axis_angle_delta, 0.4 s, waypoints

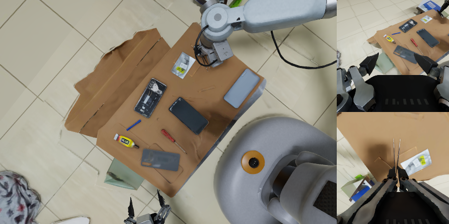R 517 -245 54, 0 0 -100, 51 86 0, 7. L 417 306 162, 57 -45 -68, -61 -79 0, 92. Camera 476 66 966, 3 -5 -100, -83 -55 0

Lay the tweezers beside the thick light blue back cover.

right position: -10.4 10.5 -0.3; rotation: 0.02 0.02 1.00 18.5; gripper: 0.0
left position: 0.0 0.0 0.0; rotation: 0.67 -0.74 0.10 0.1
